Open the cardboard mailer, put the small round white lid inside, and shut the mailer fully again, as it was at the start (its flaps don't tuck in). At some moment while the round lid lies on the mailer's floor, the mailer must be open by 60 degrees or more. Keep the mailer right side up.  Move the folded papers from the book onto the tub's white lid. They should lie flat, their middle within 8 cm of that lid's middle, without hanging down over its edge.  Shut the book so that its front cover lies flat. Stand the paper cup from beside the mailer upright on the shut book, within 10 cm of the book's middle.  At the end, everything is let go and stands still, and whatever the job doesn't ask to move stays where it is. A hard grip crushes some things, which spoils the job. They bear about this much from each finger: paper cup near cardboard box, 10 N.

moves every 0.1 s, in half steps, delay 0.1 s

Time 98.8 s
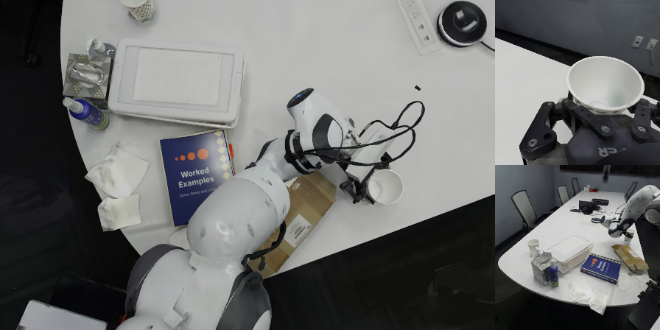C583 R586730261568548444436500423079e480632218

R481400486504500507500
R477416484503500508500e485380503
R476434482503500508500
R476464482503500508500
R473486484503500508500
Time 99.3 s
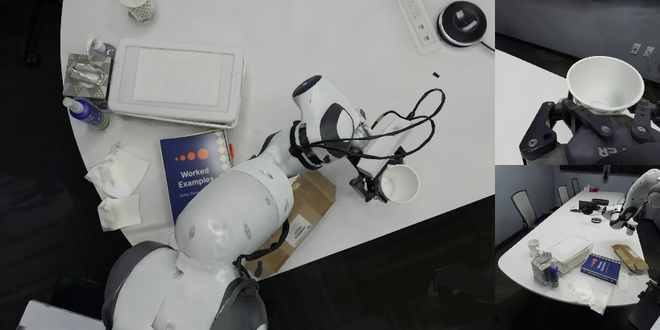C583 R588713261568547444436501423079e478618220

R472500487503500508500
R475504490503500508500
R476504492504500507500
R478502493504500507500
R482500490504500507500
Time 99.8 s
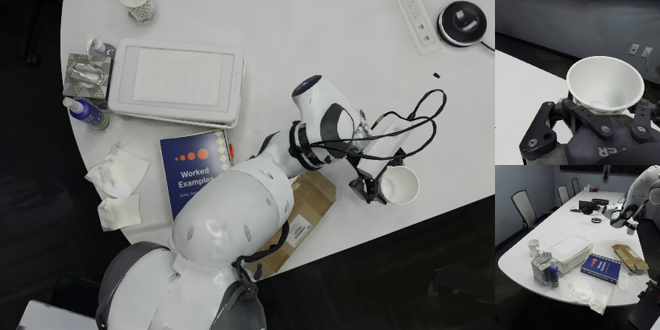C583 R586712260568548444436500423079e478615220

R486502485
R491506482
R495510484
R498510489
R502508496
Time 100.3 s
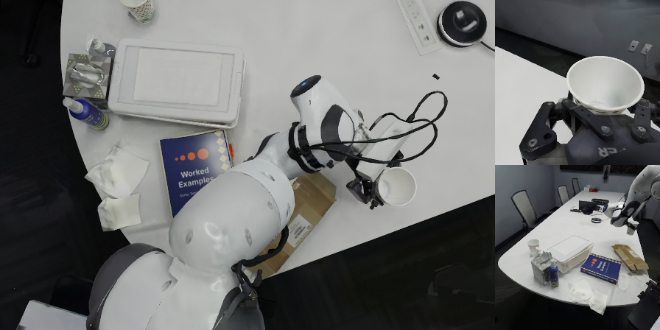C583 R584712259566551444436499423079e477610219

R503504501
R505500504
R505500504
R505500504
R503500505
R503500505
R503500505
R505500504
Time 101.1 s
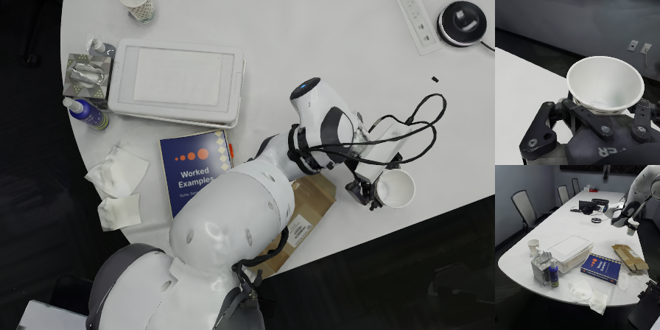C583 R584712259566551444436500424079e477610219

R504502502
R503502501
R503504501
R502504499
R502504499
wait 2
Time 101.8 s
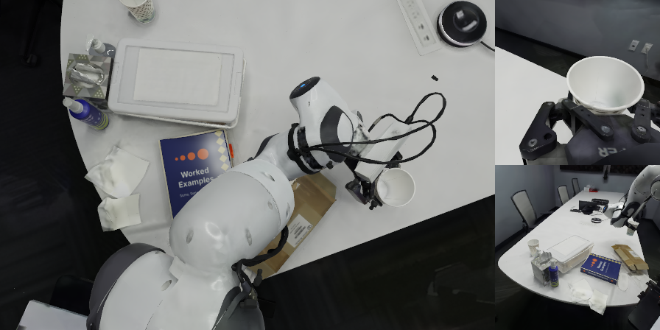C583 R584712259566551445436500423079e477610219

hold
R503498498
R502496499
hold
hold
